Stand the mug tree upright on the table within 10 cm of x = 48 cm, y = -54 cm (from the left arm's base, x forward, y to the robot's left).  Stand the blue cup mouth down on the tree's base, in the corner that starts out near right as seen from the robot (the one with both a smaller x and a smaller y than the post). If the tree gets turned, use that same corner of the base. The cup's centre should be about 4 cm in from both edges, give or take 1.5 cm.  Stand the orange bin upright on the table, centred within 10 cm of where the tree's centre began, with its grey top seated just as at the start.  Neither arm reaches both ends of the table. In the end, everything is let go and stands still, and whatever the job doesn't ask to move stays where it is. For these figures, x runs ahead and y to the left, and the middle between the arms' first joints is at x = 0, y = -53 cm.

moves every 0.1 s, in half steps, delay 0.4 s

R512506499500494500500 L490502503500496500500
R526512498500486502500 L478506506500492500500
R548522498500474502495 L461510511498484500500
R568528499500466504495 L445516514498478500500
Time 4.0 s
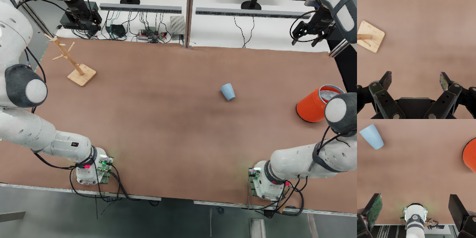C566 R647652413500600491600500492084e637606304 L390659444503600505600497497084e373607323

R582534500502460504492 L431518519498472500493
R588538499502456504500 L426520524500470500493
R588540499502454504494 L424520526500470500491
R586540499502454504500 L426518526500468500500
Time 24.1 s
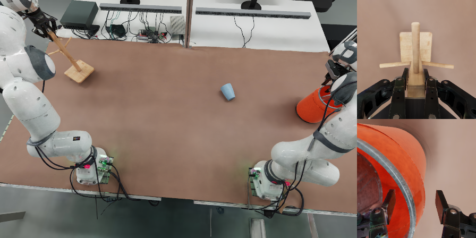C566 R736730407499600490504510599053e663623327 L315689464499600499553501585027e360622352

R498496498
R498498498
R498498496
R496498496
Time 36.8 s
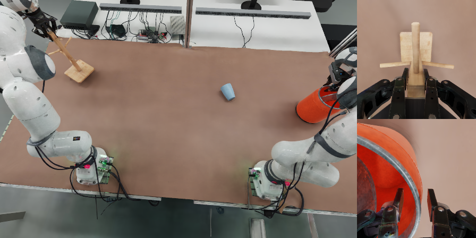C566 R736728407500600505506495600038e661617320 L315688464499600499553501585027e360622352

R508498497492502501500
R504494494494502502500
R500492494
R500492494
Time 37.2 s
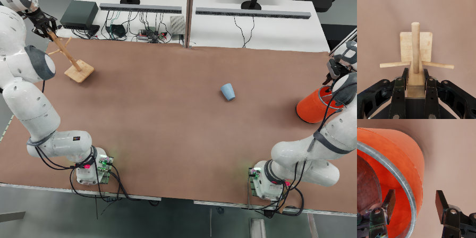C566 R736728407499600492510508599053e663621326 L315688464499600499553501585027e360622352

R500494498
hold
hold
hold
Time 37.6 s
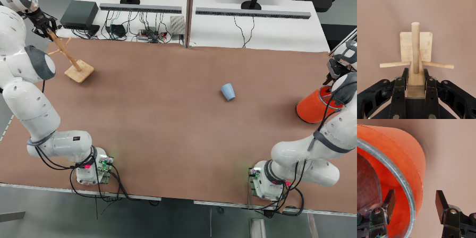C566 R736728407499600491510510599053e663622327 L315688464499600499553501585027e360622352

hold
hold
hold
hold
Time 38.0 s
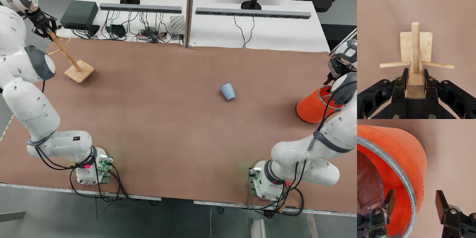C566 R736728407498599489511511599053e664623327 L315688464499600499553501585027e360622352

hold
R500510502
R502520504
R502532504
R502542504
R504542506
R505540508
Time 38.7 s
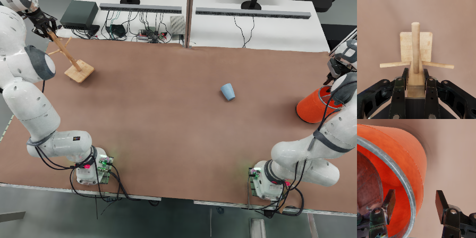C566 R737728407498599489511511599053e664623328 L315688464499600499553501585027e360622352

R503532508
R503526508
R500520506506500500500
R500518506506500500500
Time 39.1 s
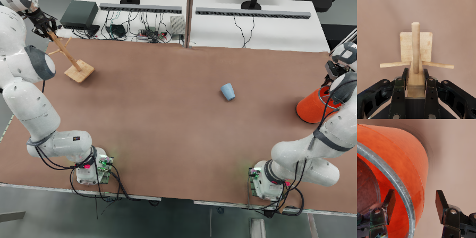C566 R737733406498599487511513599053e665625329 L315688464499600499553501585027e360622352

R498514506506500500500
R498510506506500500500
R498508504506500500460
R498508504506500500460
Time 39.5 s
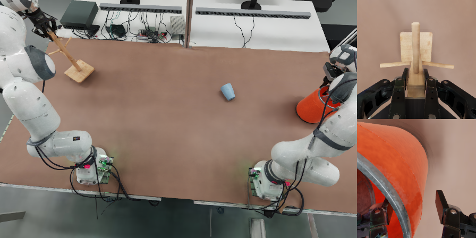C566 R737736407498599487510513599053e665626330 L315688464499600499553501585027e360622352

R496508504506500500460
R496508504506500500465
R496508502506500500481
R494506498504500502489
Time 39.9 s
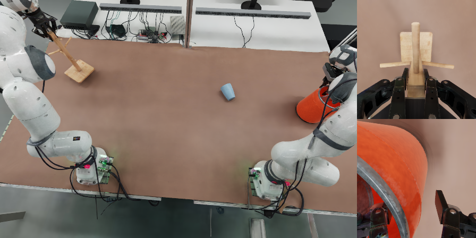C566 R737737407498599487510513599044e666626331 L315688464499600499553501585027e360622352

R489506491500500504492
R489506491500500504492
R489504491500500504492
R489506493
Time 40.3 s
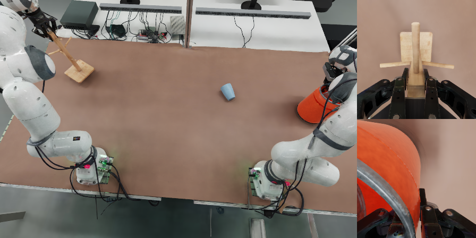C566 R738737408500599490511510599009e666626331 L315688464499600499553501585027e360622352

R490506495
R490506495
R490506497
R490490497
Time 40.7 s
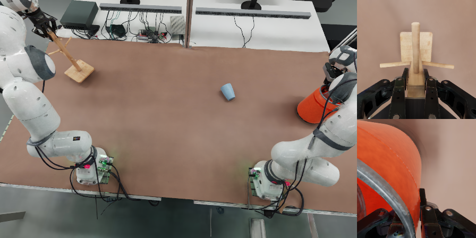C566 R738737408500599490511510599009e665626330 L315688464499600499553501585027e360622352

R490476497
R490452497502500502492
R492430497504500502492
R494406498506498502492
R500386498510498499492
R502382500510498499492
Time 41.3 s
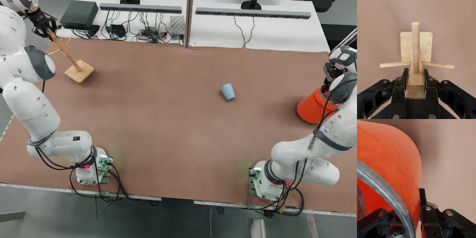C566 R738737408499600490511510599009e665626330 L315688464499600499553501585027e360622352

R504388498510498499492
R502414496506498500492
R504438498
R504456498
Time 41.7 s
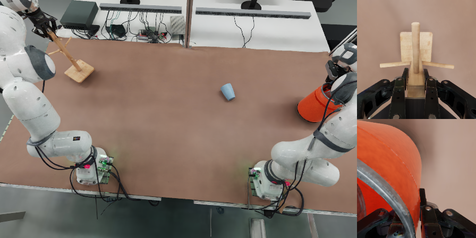C566 R737731408499600493512507599009e664623327 L315688464499600499553501585027e360622352

R504464500
R506464502
R508462503
R508462503
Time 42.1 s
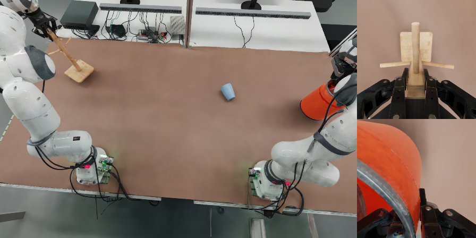C566 R736723407499600496513504599009e662620324 L315688464499600499553501585027e360622352

R508468503
R506480504
R506494504
R504504504
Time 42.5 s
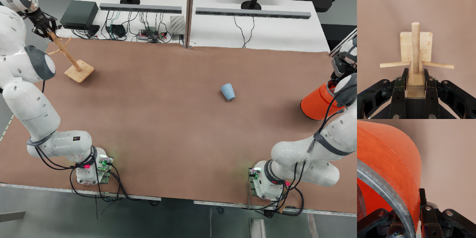C566 R736722407498600496512504599009e662619323 L315688464499600499553501585027e360622352

R504508502
R504508502
R506508502
R506508502
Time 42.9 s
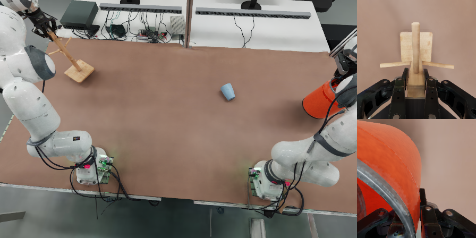C566 R736717407499600497511503599009e662618322 L315688464499600499553501585027e360622352

R506508502
R506504502
R506502504
R506498502
R504498502
hold
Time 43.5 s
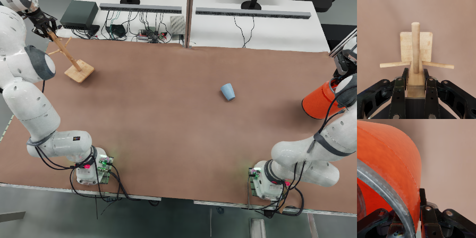C566 R736718407498600496511504599009e662619322 L315688464499600499553501585027e360622352

hold
hold
hold
hold
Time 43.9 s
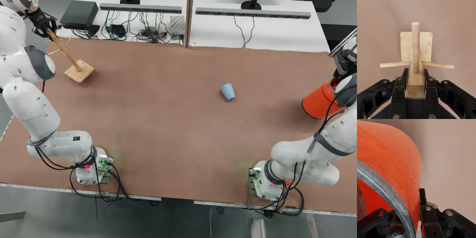C566 R737718408498600497511504599009e662619323 L315688464499600499553501585027e360622352

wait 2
R486500495 L512500497
R471500492 L526500494
R445500486500504500492 L547500490
R422500478502508500492 L567500485
R401496470502510498492 L584500475
R389492463502510498492 L592500467
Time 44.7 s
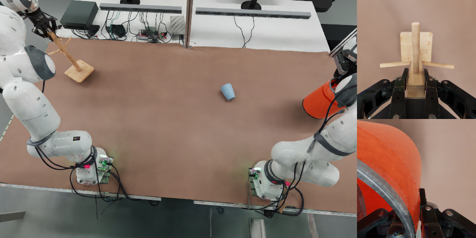C566 R737718408499600496511504599009e662619322 L315688464499600499553501585027e360622352

R380488457502510498492 L593500461500496500490
R380488453504512498492 L589500459
R382490453504512498492 L583500459502496504490
R386492451504512498492 L581502460502496506490
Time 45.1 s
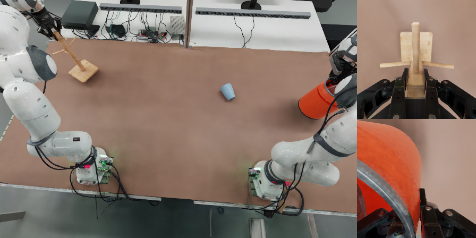C566 R730720407498600495513505599009e659617321 L324689464500600499554501584027e362621351

R388494451504512500492 L579504460503496508490
R388496453504512500492 L579504460503496508490
R388496453504512498492 L577504462503498510490
R390496452504512498492 L577504462503498510490
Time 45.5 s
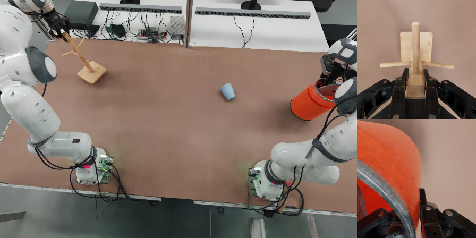C566 R715719404499600495517505598009e653612314 L338688462503600498553500585027e366617346

R388494453504510498492 L575504462505498510490
R390494452504510498492 L575504462505498508490
R392494452504512498492 L575504462505498508490
R392494452506512498492 L573502462505498508490
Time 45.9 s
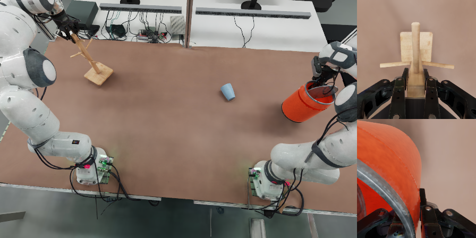C566 R701719401498600495521505598009e647608307 L351688459503600497552501585027e369614342

R392496454506512498492 L573502462505498510490
R394496452506512500492 L573502464505498510490
R394496452504512500492 L573502464505498510490
R394496452504512500492 L574504466505498508490
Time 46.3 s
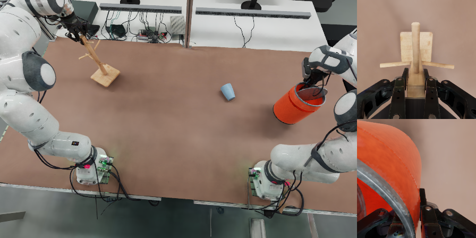C566 R686719397498600494525506597009e642605300 L364688456504600497552501585027e371612338

R392496454506512500492 L574504466505498508490
R392496456506512502492 L572504468507496510490
R392498454506514502492 L572502468507496510490
R390498454506514504492 L572502468507498510490
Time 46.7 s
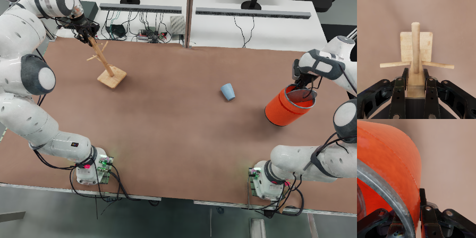C566 R672718393499600494528506596009e638604293 L377688453503600497551501586027e373611334

R388498457506514504492 L572502466507498508490
R388498457508514505492 L570502468507498508490
R388498457508514505492 L568502469507498508490
R390498454508514505492 L568502471507498508490
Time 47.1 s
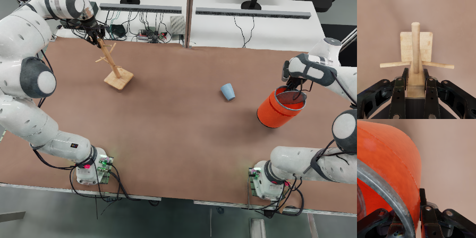C566 R659718390501600494532506595009e634603287 L390688450503600496550501586027e375610333

R390498454506516506492 L570502470507498510490
R392498454507516508492 L570502470507498510490
R392498456507516508492 L570502470507498510490
R394498456507514508492 L570502472507498508490
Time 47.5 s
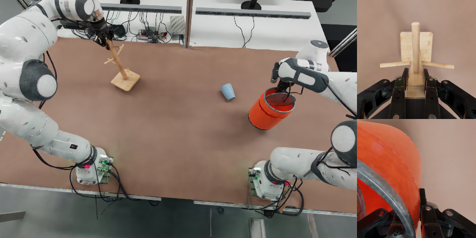C566 R644718386501600494535505594009e632603281 L403688447503600496550502587027e377610331

R396498456506514506492 L568504475507498508490
R396498454506514506492 L568504477507498508490
R398498454506516506492 L569504481509498507490
R398498454505516508492 L571504482509498507490
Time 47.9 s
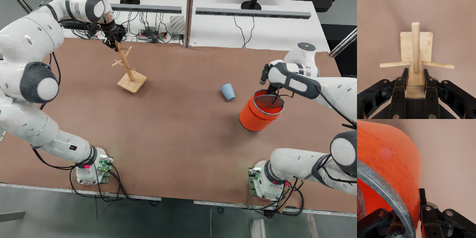C566 R630718383501600494539505592009e629604277 L416688444503600496550502587027e380609331

R400498456505516508492 L573504486509498507490
R402498456505516508492 L573506490507496508490
R402500458504516506492 L576506494507496508490
R402498458504516506492 L578504498507498508490
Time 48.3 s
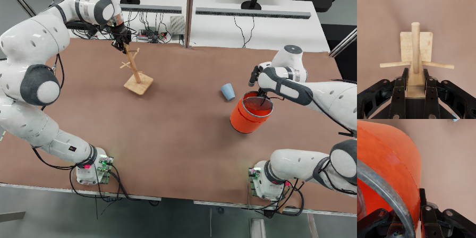C566 R615718379501600495542504590009e628604273 L428688439503600496549502587027e382609330

R403498459505516508492 L578504498509498507490
R403494461505516508492 L578502498507498510490
R403492463505516508492 L578502496507498510490
R401490468505516508492 L578502496507498508490
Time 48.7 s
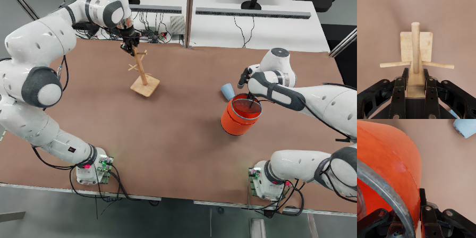C566 R601718375501600495546504589009e627604271 L440688435503600496548502588027e384610330

R399490468505516508492 L578502494505498508490
R399492470503516508492 L576500492505496508490
R397494470501514508492 L576500492505496508490
R395498472501514510492 L578500492507496508490
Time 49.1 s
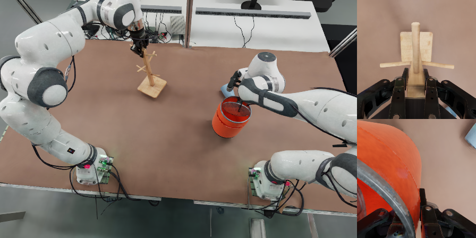C566 R587719371502600496550503587009e626605270 L453688433503600497548501588027e388612333

R394500474499516510492 L578500492507498508490
R392504474497516510492 L580500492507498510490
R390504477497516510492 L580500492505498508490
R388504477495516510492 L580500494505498508490
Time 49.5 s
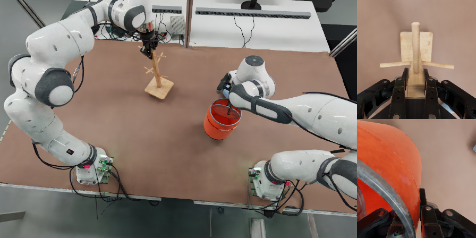C566 R574717366502600498553500585009e624605270 L466688431503600497547501588027e393614335

R390506477495516510492 L582502496505498508490
R392510478497514508492 L580502498507496508490
R400518480496514506492 L582504496507496508490
R406528483498512504492 L582504496506496506490
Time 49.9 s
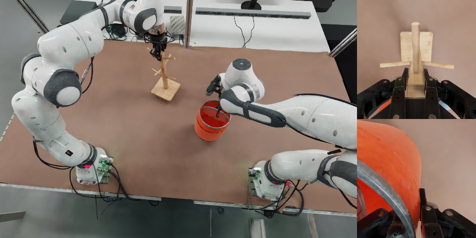C566 R560717363502600499557500582009e623605272 L478688428503600497547502588027e398617338

R419542486498512504492 L578508496506498506490
R429554488496510506492 L576514498506498506490
R445562490496510506492 L564522501506496506490
R459562493496508504492 L552528502506496506490
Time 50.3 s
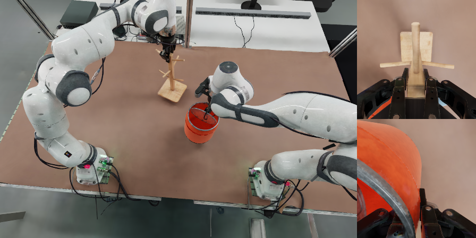C566 R546718359500600499561501580009e621605278 L490688425502600496546502589027e404622341

R472552496496508504492 L539528505506496506490
R478544496496506504492 L523526506508498505490
R482536497498506504492 L513522507508498505490
R486530497500506504492 L507518508508498505490
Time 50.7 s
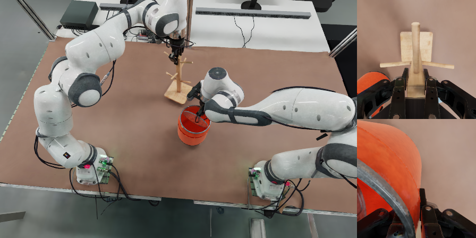C566 R537725357499600499563501578009e619605287 L501691423502600496546503589027e411627344

R486528495500506502492 L507514508508498505490
R487524493 L507514508510498503490
R489524493 L507516508510498503490
R489524493 L507518508510498503490
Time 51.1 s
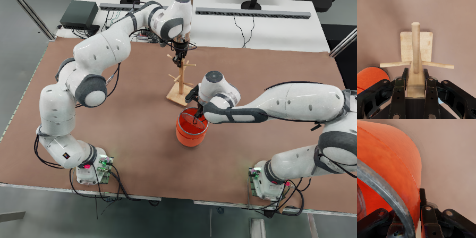C566 R536731357499600497563503577009e618606294 L505695423501600495546504589027e414631346

R489524493500504504492 L506518506510498503490
R491520493500504504492 L504516504510498503490
R491516493500504504492 L504512504510500503490
R493512492500506502492 L502510502510500503490
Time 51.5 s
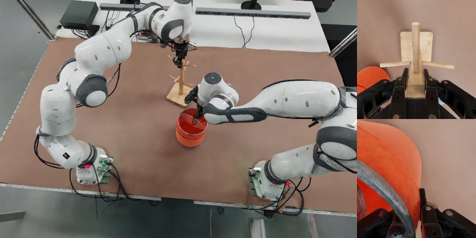C566 R535734358499600497563503577009e618606297 L505697423501600495545504589027e414631346

R495510492502506502492 L500508502510500503490
R495508492502506502492 L500506502510500503490
R495508492 L500506502508500503490
R497508492 L500504498506498504490
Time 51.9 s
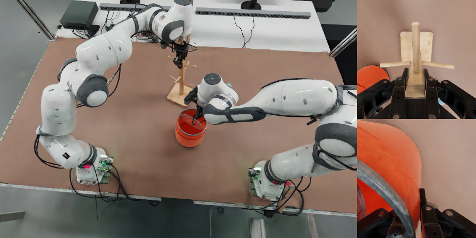C566 R535735358499600497563503577009e618607299 L505698423501600495545504589027e415632346

R502508494 L498502496
R506506498 L496498496
R506504502 L494498498
R504500502 L494498500
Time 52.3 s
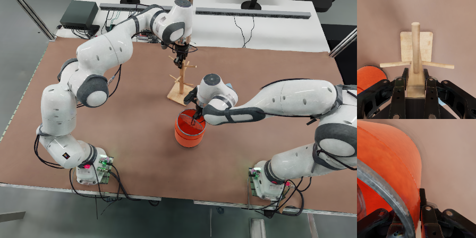C566 R534736357498600497564503577009e617607299 L506699424501600498545502589027e415632346

L494500502
L494500502
L496500502
L496500502
